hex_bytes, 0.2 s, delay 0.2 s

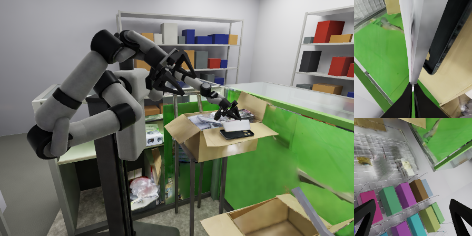R 29 92 546, 78 62 -11, 43 -40 81, 89. L 338 355 959, 67 62 -41, -23 70 68, 2. Base. Camera 492, 0 34 94, 100 0 0

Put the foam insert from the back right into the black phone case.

8008008008008008000328468248138387ED7C6FFF800800800
